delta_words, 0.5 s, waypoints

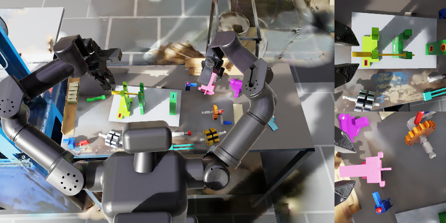R 216 1131 887, 9 97 22, -90 -1 43, 50. L -254 1042 770, 26 96 -3, -10 0 -100, 32. Camera 1276, 0 85 52, 100 0 0

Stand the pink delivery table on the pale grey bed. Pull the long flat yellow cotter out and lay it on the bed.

R left 3 down 36 away 19 tipaway 1 ccw 3 close 1 L right 1 down 3 tipaway 0 open 1
